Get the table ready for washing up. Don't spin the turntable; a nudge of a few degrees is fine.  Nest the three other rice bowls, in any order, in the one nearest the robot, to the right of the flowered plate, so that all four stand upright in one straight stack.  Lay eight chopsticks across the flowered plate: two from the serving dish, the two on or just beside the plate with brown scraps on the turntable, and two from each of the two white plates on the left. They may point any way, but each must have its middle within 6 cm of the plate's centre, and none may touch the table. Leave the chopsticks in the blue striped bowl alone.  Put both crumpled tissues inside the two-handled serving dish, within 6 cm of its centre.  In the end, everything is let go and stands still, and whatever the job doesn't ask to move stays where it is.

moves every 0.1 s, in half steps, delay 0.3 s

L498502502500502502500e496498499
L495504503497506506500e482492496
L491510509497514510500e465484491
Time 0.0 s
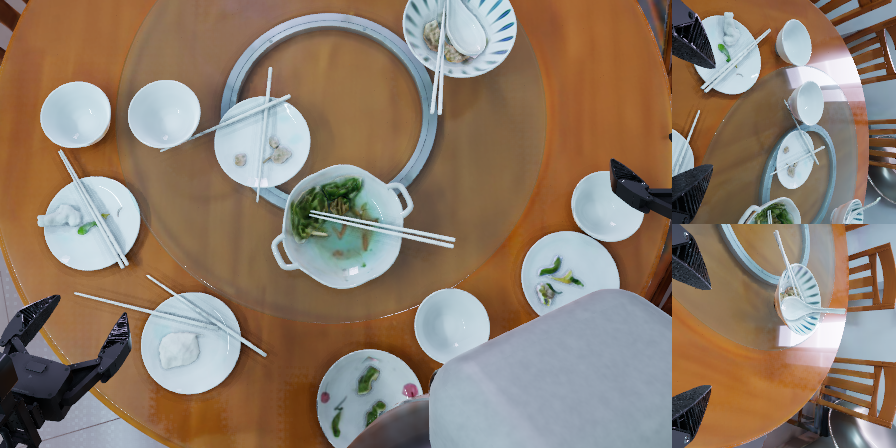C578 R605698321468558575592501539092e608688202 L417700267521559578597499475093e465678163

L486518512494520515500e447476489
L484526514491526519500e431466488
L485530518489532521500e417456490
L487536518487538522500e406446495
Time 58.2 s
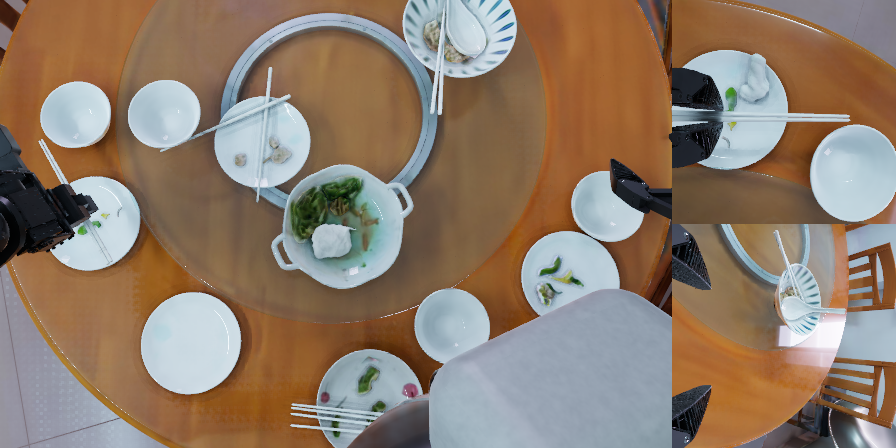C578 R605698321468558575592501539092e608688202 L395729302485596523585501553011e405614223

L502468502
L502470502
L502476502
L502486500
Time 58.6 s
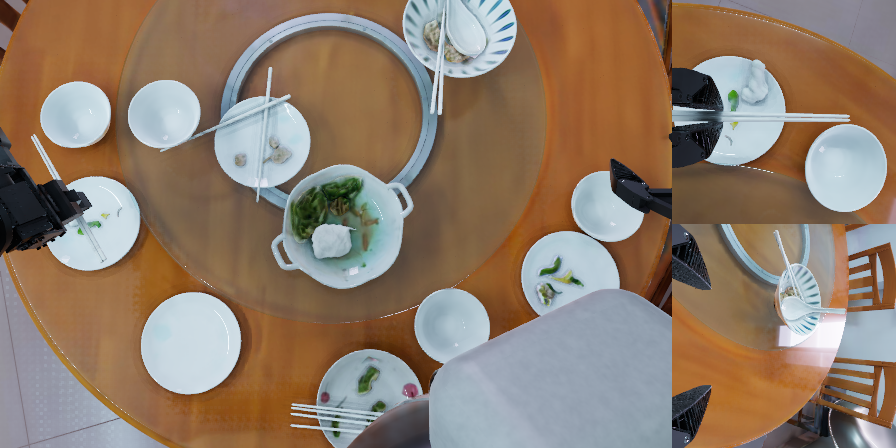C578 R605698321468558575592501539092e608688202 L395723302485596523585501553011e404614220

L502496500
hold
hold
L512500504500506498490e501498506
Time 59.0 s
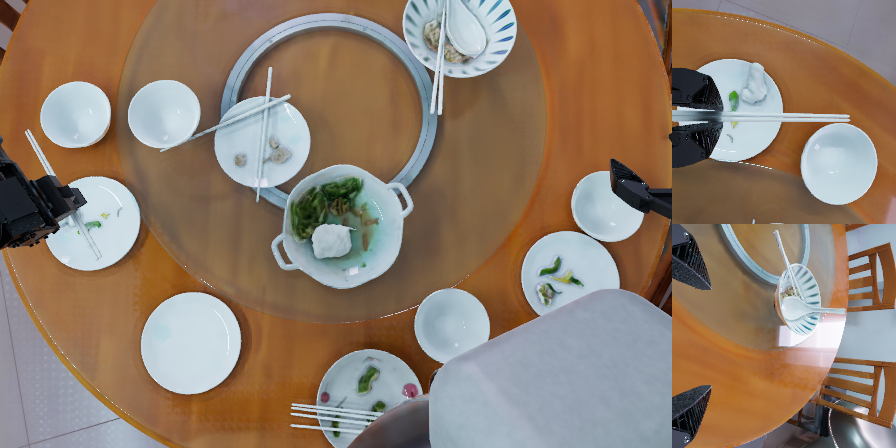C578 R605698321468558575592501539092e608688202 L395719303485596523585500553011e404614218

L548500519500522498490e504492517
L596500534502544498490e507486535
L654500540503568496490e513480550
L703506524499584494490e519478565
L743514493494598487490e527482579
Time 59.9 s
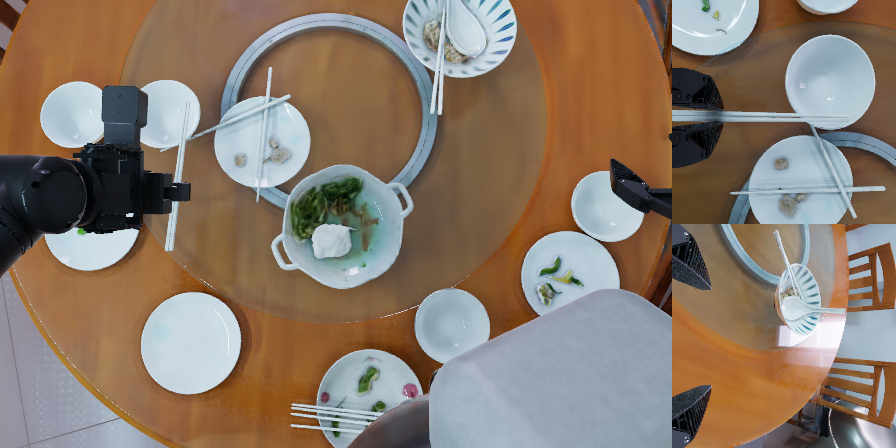C578 R605698321468558575592501539092e608688202 L443721308511596525598493483011e409609234

L676500296472610482490e559518581
L633490296472600484490e559522573
L592484315476588487490e556524560
L560480347482572487490e548524547
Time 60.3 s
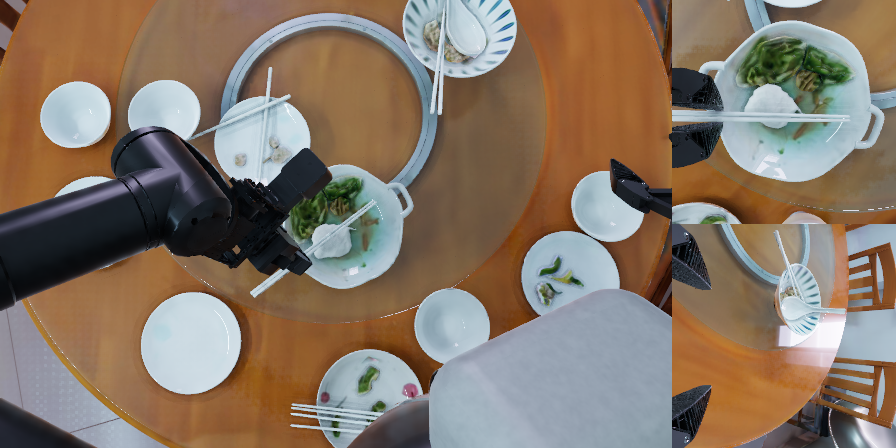C578 R605698321468558575592501539092e608688202 L490724277532594491553474419011e419609251

L534482386487554492490e536520533
L515488433493532495490e524512519
L506496473496514497490e509504507
L501500494
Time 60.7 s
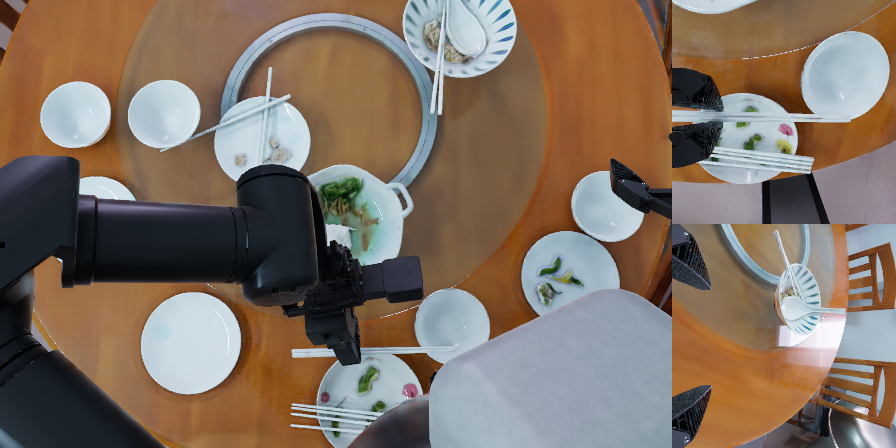C578 R605698321468558575592501539092e608688202 L507721244525588460499459409011e429614263

hold
hold
hold
hold
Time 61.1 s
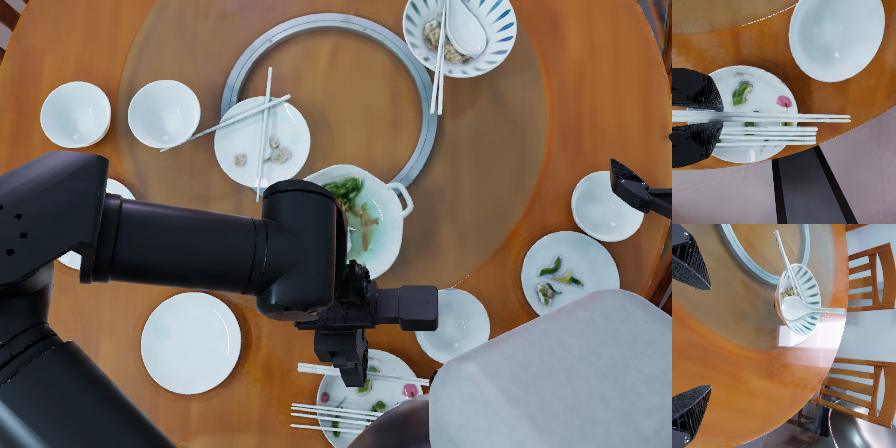C578 R605698321468558575592501539092e608688202 L509720238523587455489457411011e431615265

L497510495
L497520490
L498528486
L498528484
L496528483
L498528484
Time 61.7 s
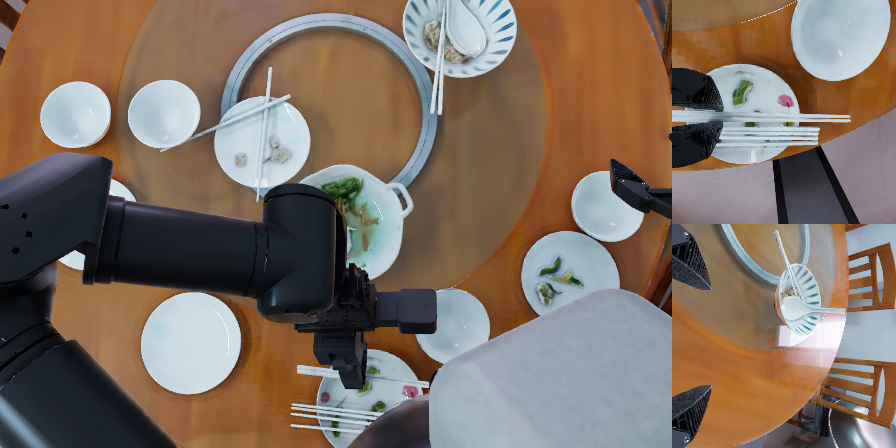C578 R605698321468558575592501539092e608688202 L509722237522587455489456411011e431617265

L498524488
L498524488
L498526488
L498528484
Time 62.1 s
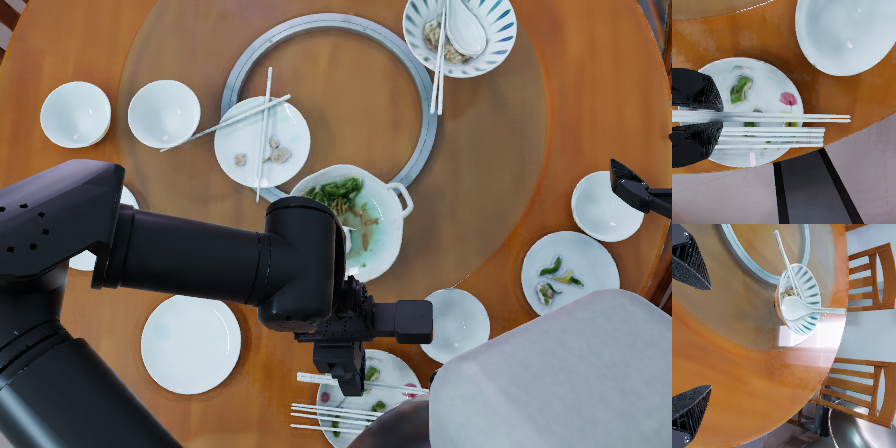C578 R605698321468558575592501539092e608688202 L508727234522586455489456411011e432621265

L498528484
L498526484
L498524486
L498524488
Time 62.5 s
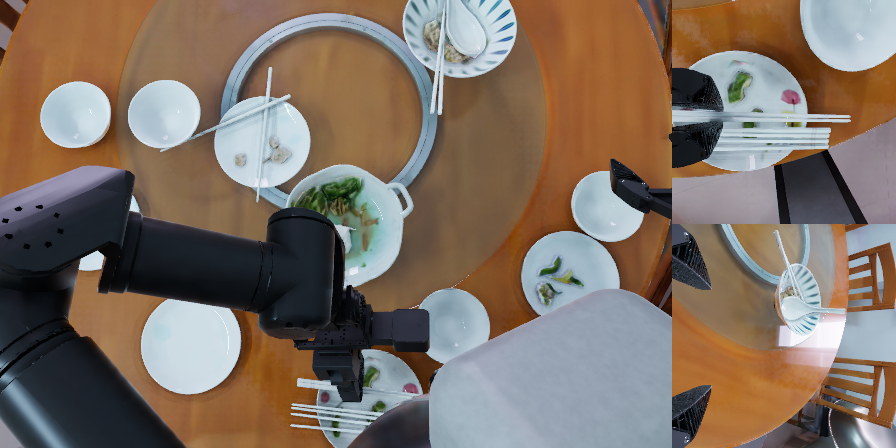C578 R605698321468558575592501539092e608688202 L508732231522587455489456411011e432624265

L498524488
L498522488
L499512492500498500514
L498504498500498500509
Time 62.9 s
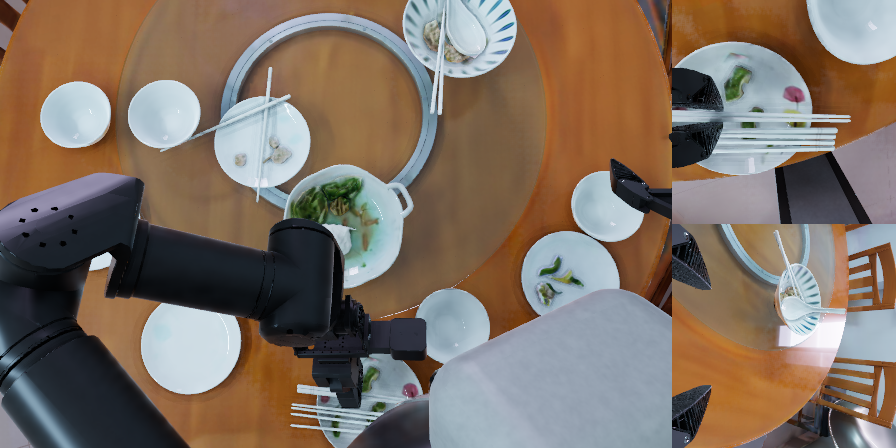C578 R605698321468558575592501539092e608688202 L508737229522586455489456411011e432628265

L500502500500500500507
hold
hold
hold
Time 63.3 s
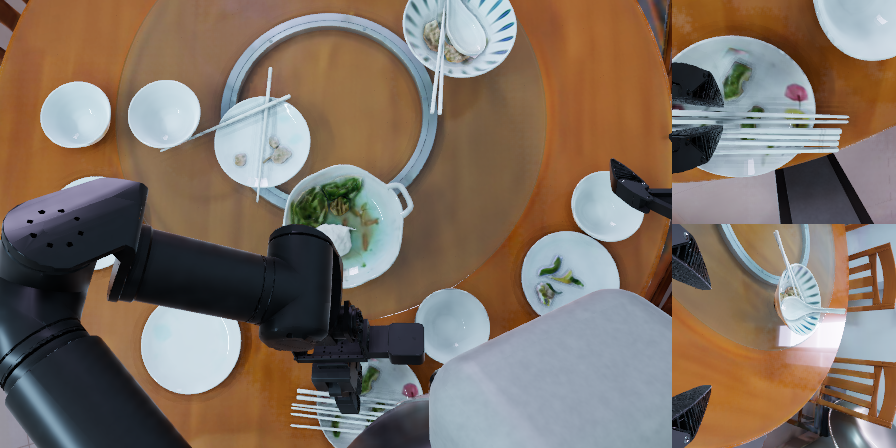C578 R605698321468558575592501539092e608688202 L508739227522586455490456411018e433630265

hold
L499490506
L500478512
L502472516
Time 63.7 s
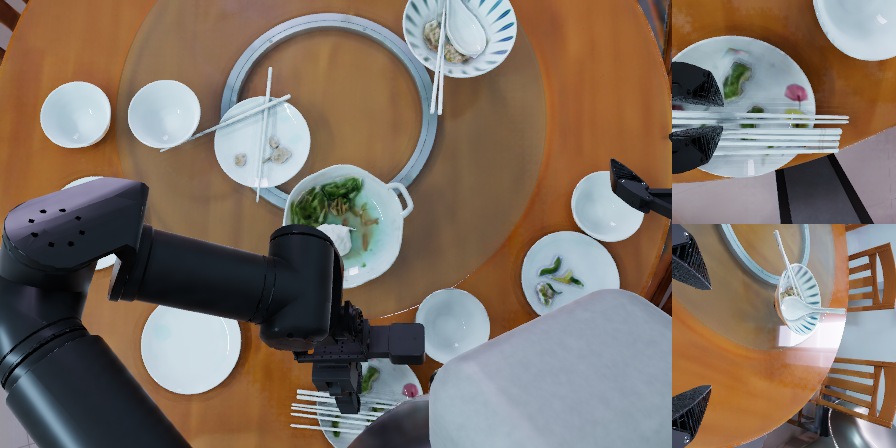C578 R605698321468558575592501539092e608688202 L508739227522586455489456411019e433629265

L502478514
L502478512502500500526
L502474514500500500526
L501472518502500498519
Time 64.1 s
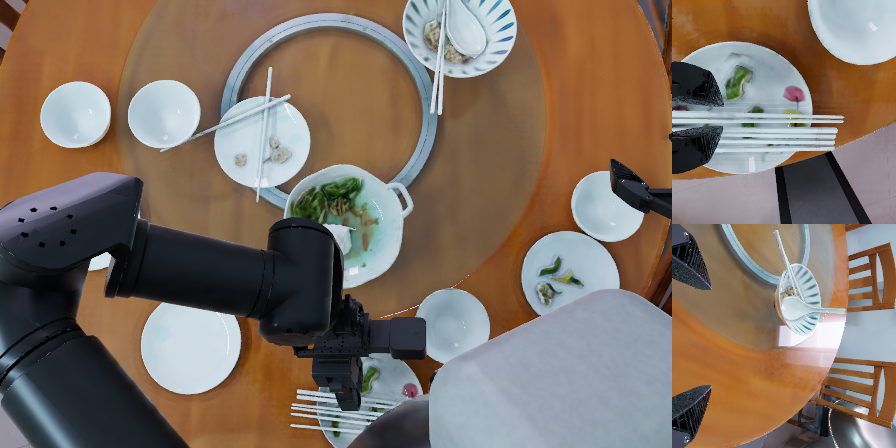C578 R605698321468558575592501539092e608688202 L508736229522586455489456411019e432627265

L501474518502500500507
L502472514
L502480512
L500480512
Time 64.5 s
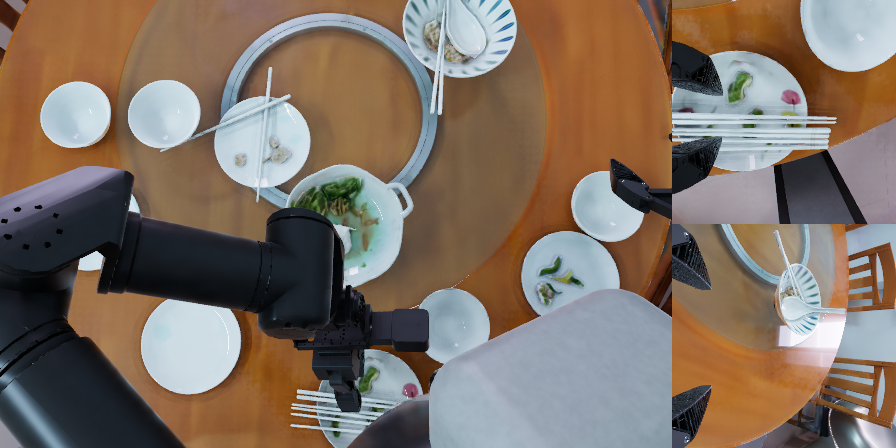C578 R605698321468558575592501539092e608688202 L508731232522586455490456411043e432623265

L500476512
L502472516
L502472516
L502472516
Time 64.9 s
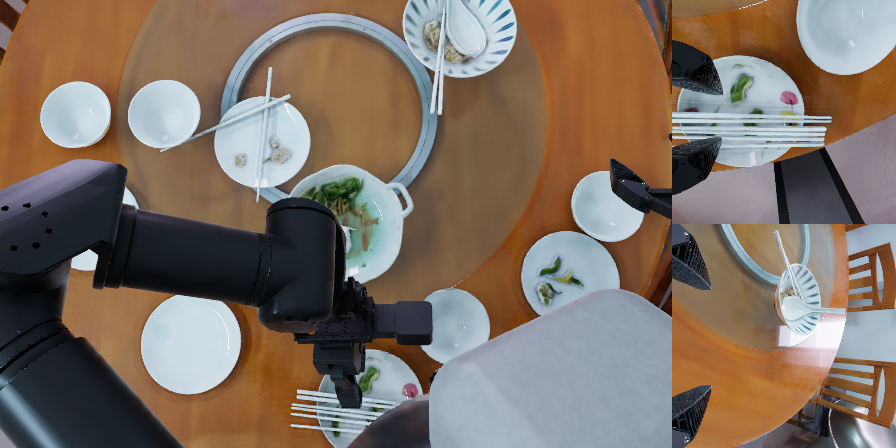C578 R605698321468558575592501539092e608688202 L508727234522586455489456411043e432620266

L502480512
L501490508
hold
hold
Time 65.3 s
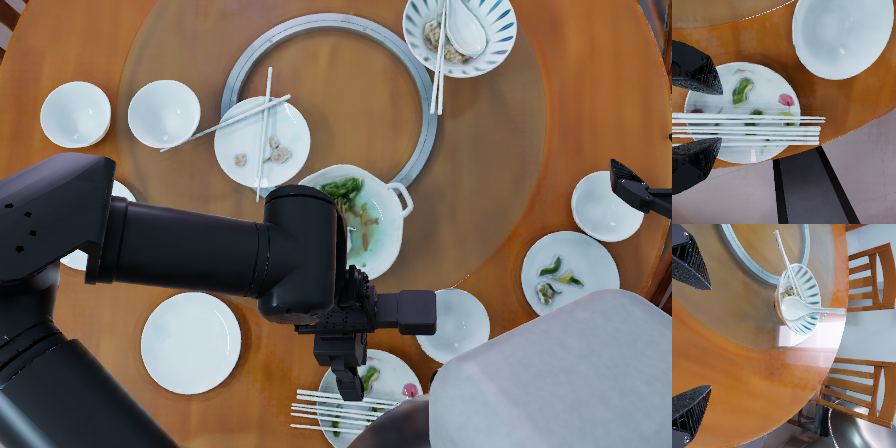C578 R605698321468558575592501539092e608688202 L509722237522586455489456411043e432617265

hold
L499504520504496499500e491500493
L500514575515486494500e475498478
L493522650530472490500e457496462
L462522717544462490500e441496443
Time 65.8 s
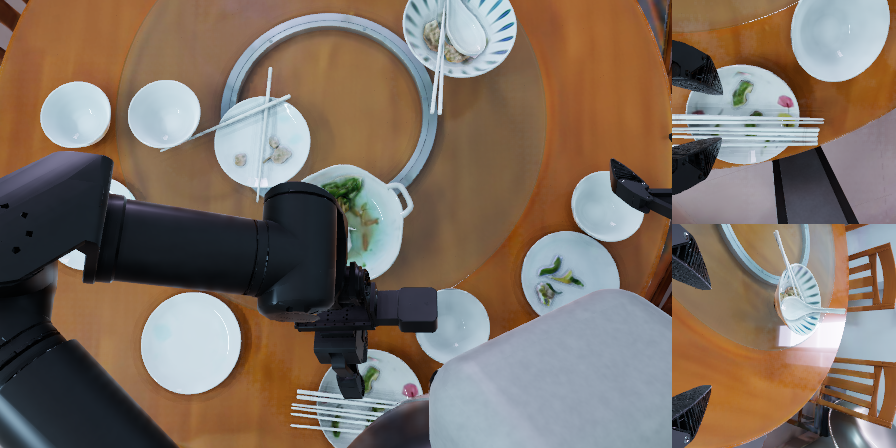C578 R605698321468558575592501539092e608688202 L509721238522587456490457410043e431616265

L418512757554458491500e433496428
L361498769559456496500e431498414
L309482752558456502500e434502406
L273468711553458507500e443506403
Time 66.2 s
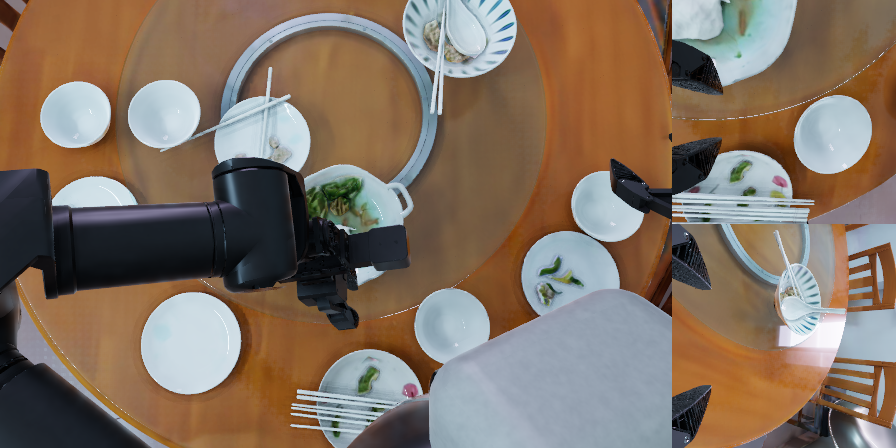C578 R605698321468558575592501539092e608688202 L504725272535592483505481402043e422616256

L260462660547464513500e452508407
L275464606538470515500e465510418
L320472560526478514500e477508436
L387484527515486510500e487506462
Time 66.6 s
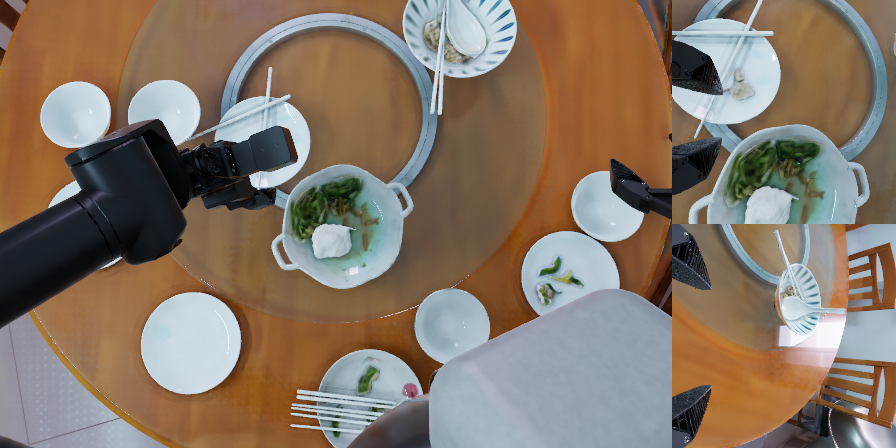C578 R605698321468558575592501539092e608688202 L467720320530590531531522407043e411616239

L452494510505494505500e496504485
L492500503
hold
hold
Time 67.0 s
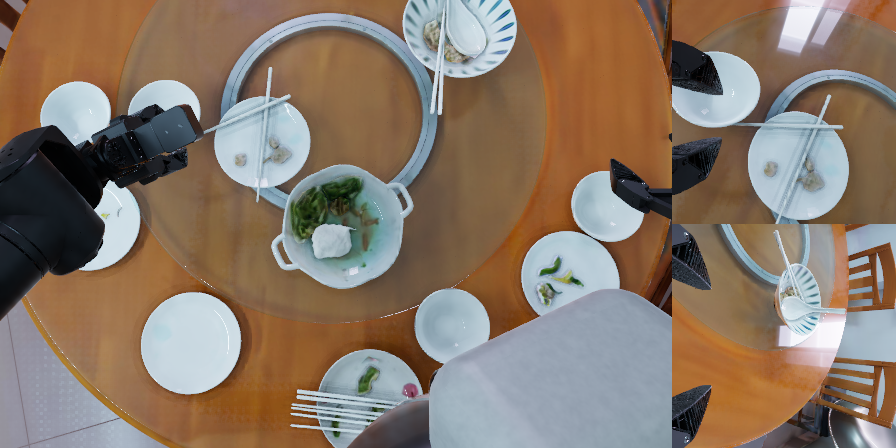C578 R605698321468558575592501539092e608688202 L436715331518585549540539417043e406617228

hold
hold
L500512500500500500487
L500524500500500500487
L498532498500500500490
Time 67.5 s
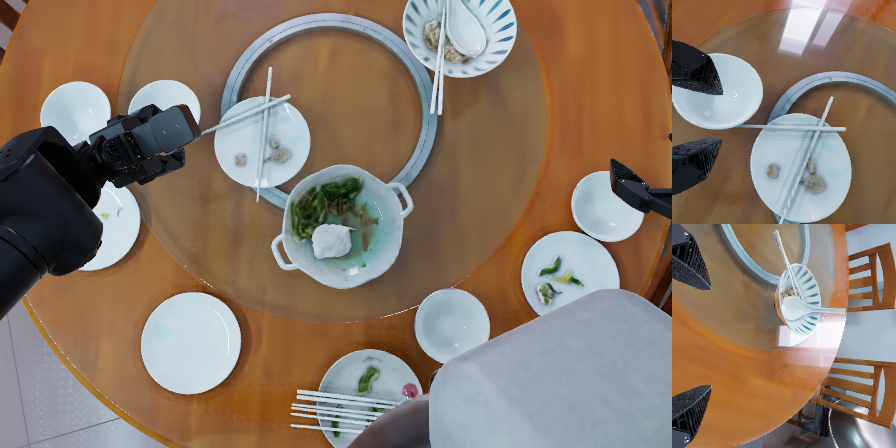C578 R605698321468558575592501539092e608688202 L435715331517585549540539417043e406618228

L499534496
L499534494
L501532494
L499522496
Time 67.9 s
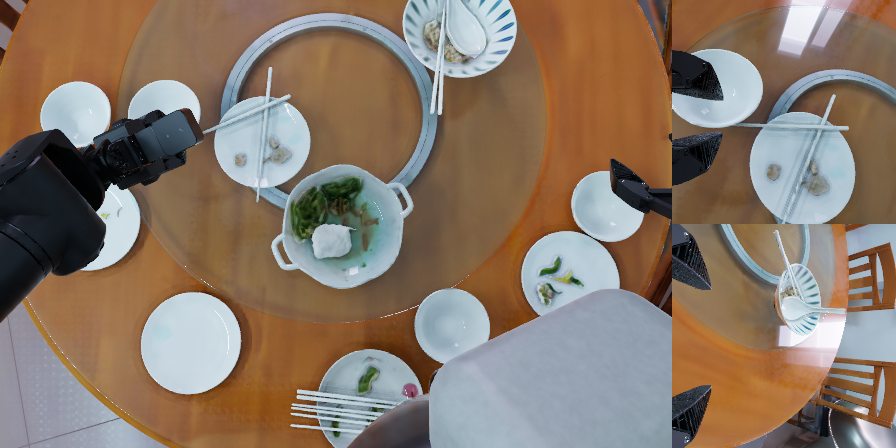C578 R605698321468558575592501539092e608688202 L435719332517585550540540418032e406619229

L496522501
L495524507
L495528507
L495522503
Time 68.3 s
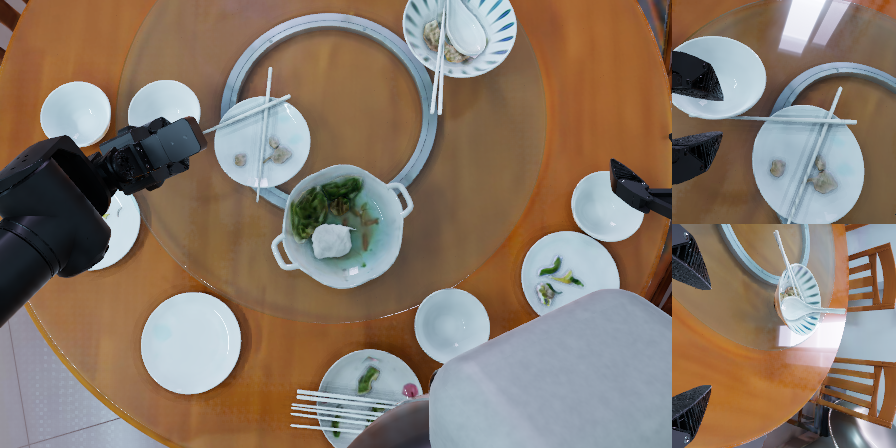C578 R605698321468558575592501539092e608688202 L435724331517585550540540418031e407620231

L496518501
L498510502498500500469
L500504500498500500469
L500502498500500500478
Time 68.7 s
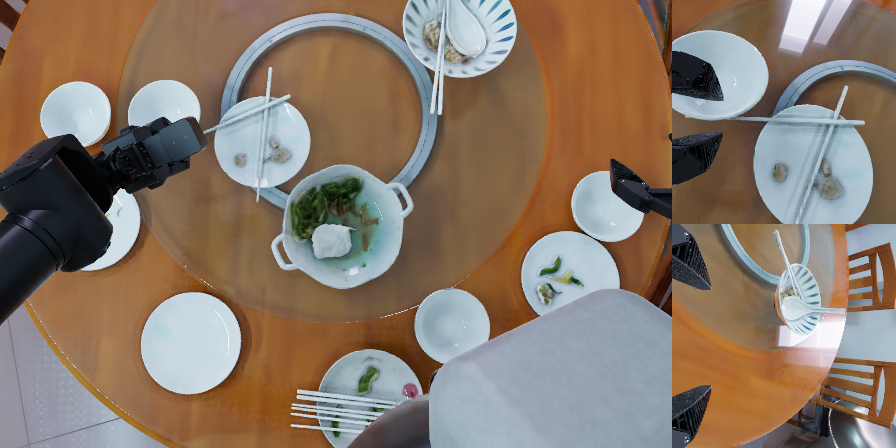C578 R605698321468558575592501539092e608688202 L435728333517585550540540418031e408621234

hold
hold
hold
hold
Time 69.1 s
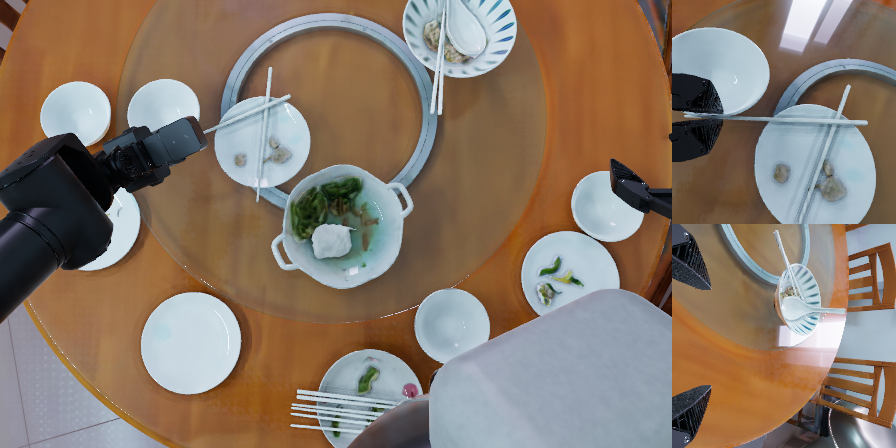C578 R605698321468558575592501539092e608688202 L434729333517585549540540417004e408621234

L500490498
L500478498
L500468502
L499464506
L501464506
L501462506
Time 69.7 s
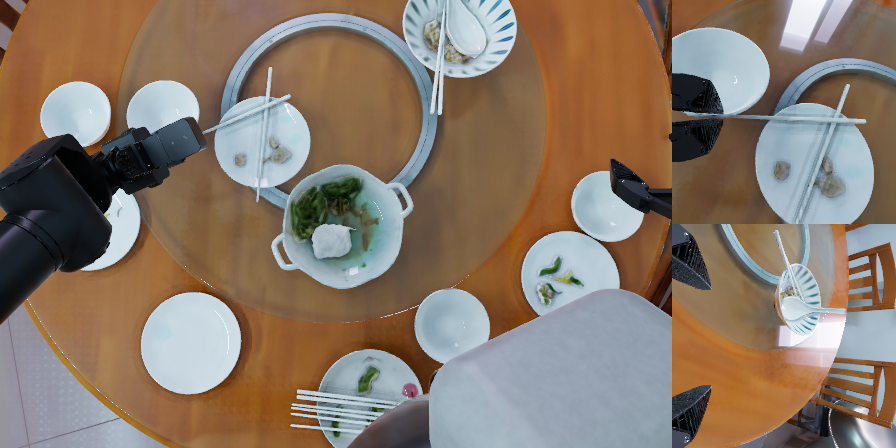C578 R605698321468558575592501539092e608688202 L434727332517586549540539417003e408621233

L501462506
L499466506
L499480506
L499490506
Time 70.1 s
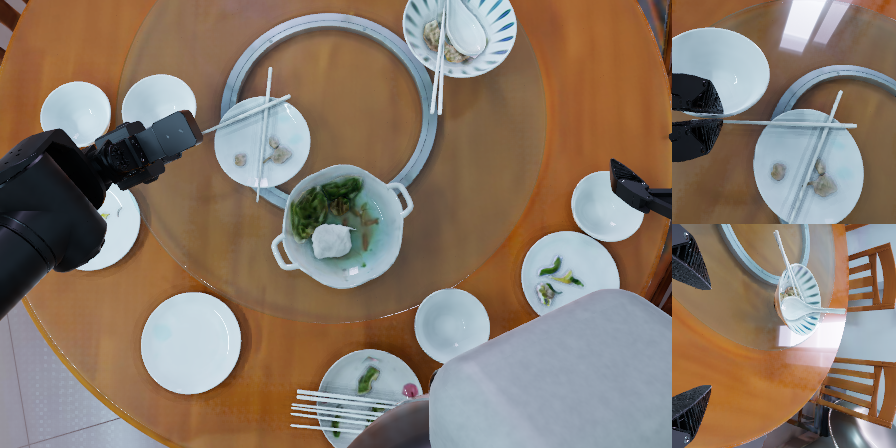C578 R605698321468558575592501539092e608688202 L434721332517586549540539417003e407619231

L499494504
L499494504
L499494504
L499496504
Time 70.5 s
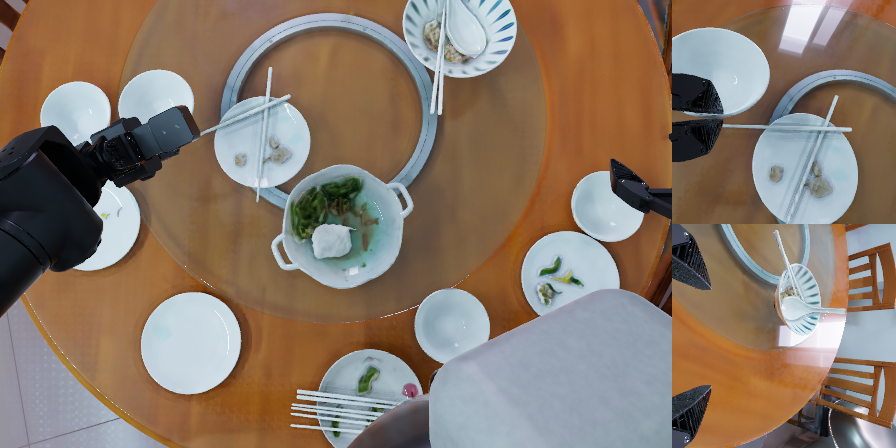C578 R605698321468558575592501539092e608688202 L434719332518585549540539417003e406618229

L499496504
L499496504
L499496504
L499496504
L500498502
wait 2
L516498504500506498498e501500504
L557494508501520496498e506500515
L618490506503540494498e510502530
L674486494503558492498e516506543
L721486468501576490498e523510554
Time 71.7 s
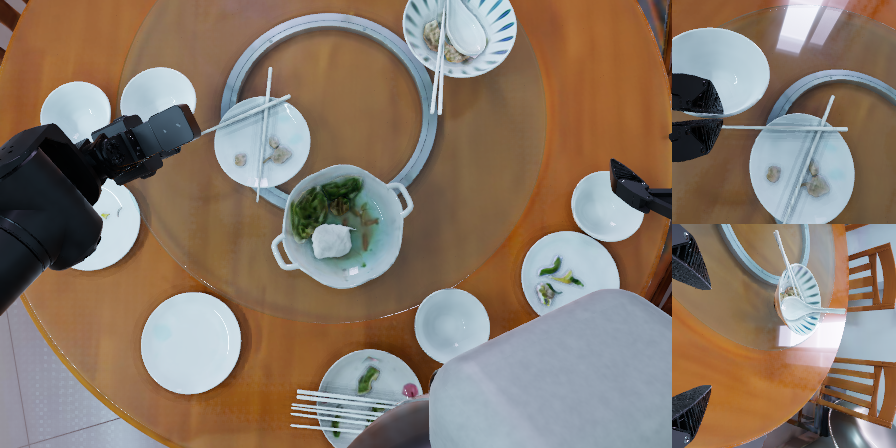C578 R605698321468558575592501539092e608688202 L437718333520585549537539416003e407618231

L748484432501590490498e530514561
L754486390499598490498e535520565
L741486348499606492498e541526566
L709488317501610492498e545530565
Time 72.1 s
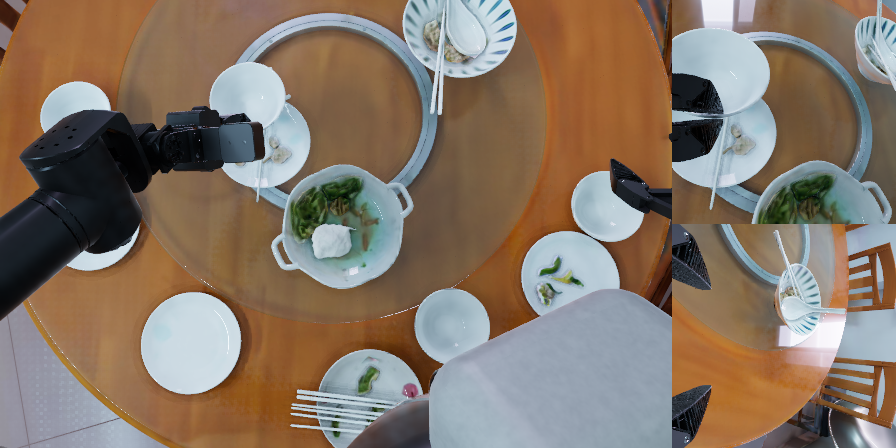C578 R605698321468558575592501539092e608688202 L473715330543583536499540409003e411620239

L669488301501608494498e550534561
L624492303505602497498e551536556
L588492320508594497498e550538547
L554496346508584497498e547536539
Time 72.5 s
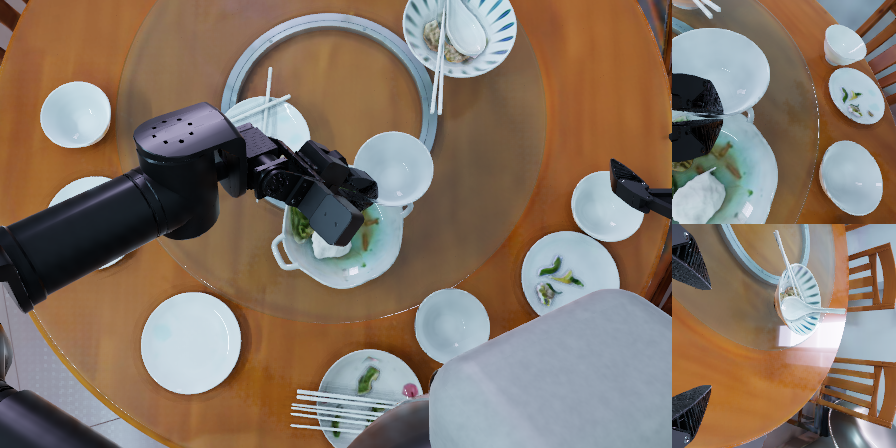C578 R605698321468558575592501539092e608688202 L517712298559580495437542435003e419624252

L531496379508568497498e540532530
L516498415508550499498e531524521
L509498449504530499498e518514513
L507498477500512498498e507506505
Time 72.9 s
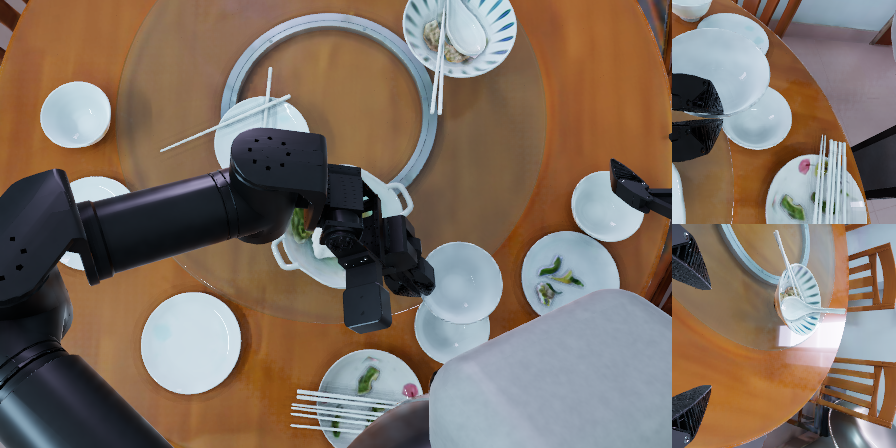C578 R605698321468558575592501539092e608688202 L532711265546582465411545488003e428631261

L503500492
L501500496
L501500496
L501500496
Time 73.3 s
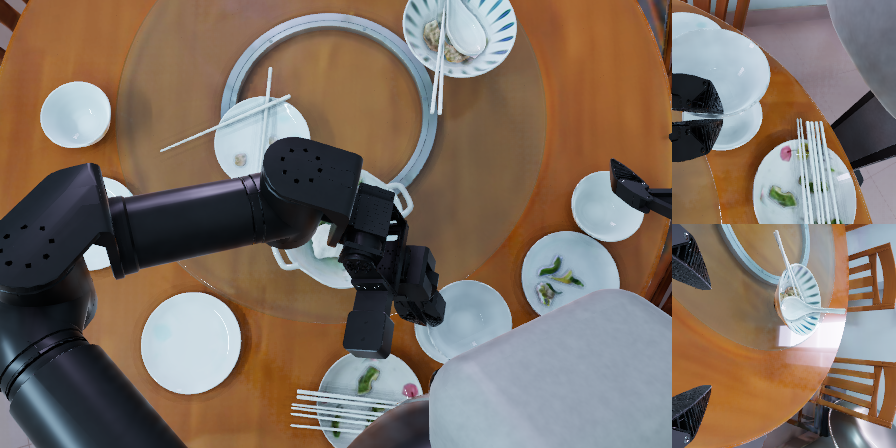C578 R605698321468558575592501539092e608688202 L534711257539583460411545506003e432634263

L501500496
L501500496
hold
L501512496
L500524498
L500530498
L499530496
L499530496
L501532496
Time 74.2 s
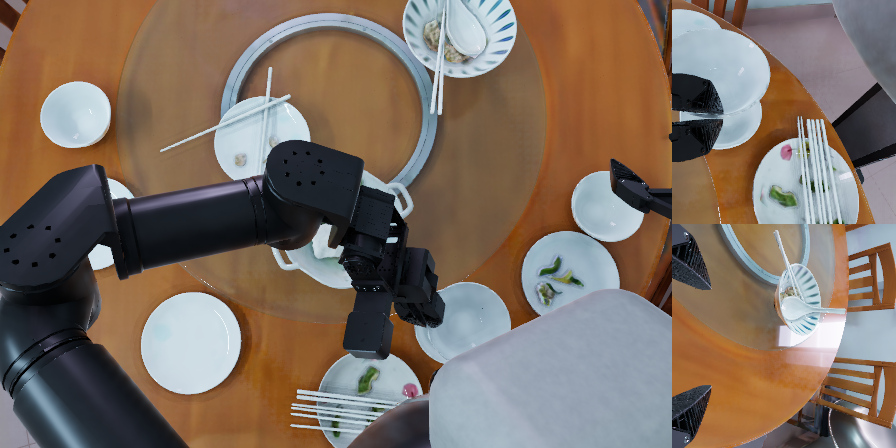C578 R605698321468558575592501539092e608688202 L534714256539583460411545507003e432635263

L500532498
L501528496
L500528498
L500528498
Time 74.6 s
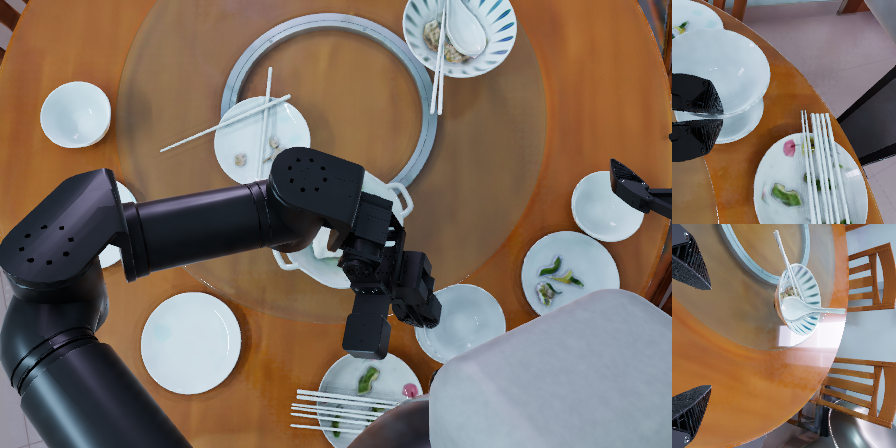C578 R605698321468558575592501539092e608688202 L534720256539583460411545507003e433638263

L498530498
L501524496
L501524496
L500524498
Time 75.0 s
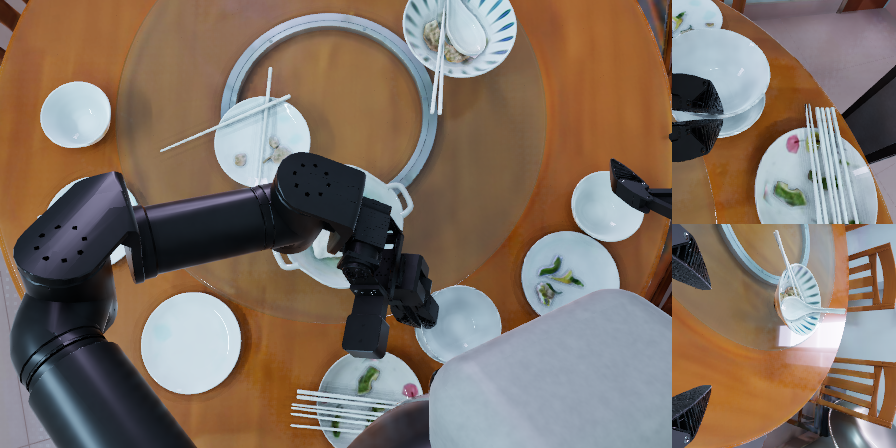C578 R605698321468558575592501539092e608688202 L534726256539583460411545507003e435641263

L498518498500500500518
L500506498500500500518
L500502498500500500514
L500502498500500500506
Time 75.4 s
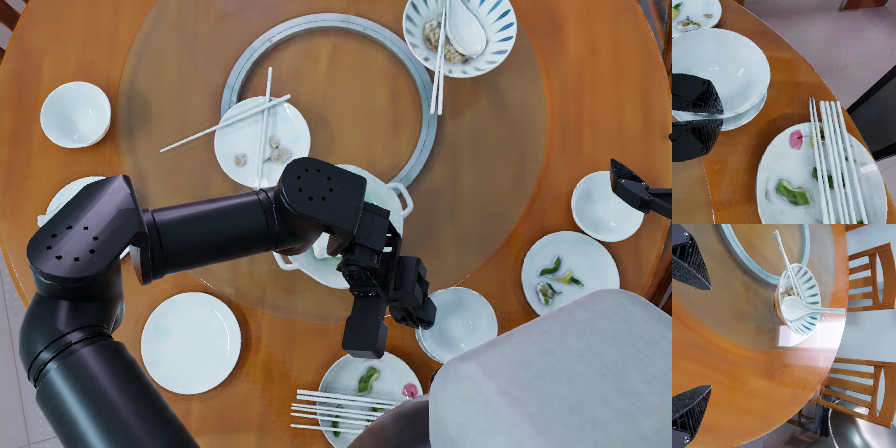C578 R605698321468558575592501539092e608688202 L534730256539583460411545507004e436643263

hold
hold
hold
hold
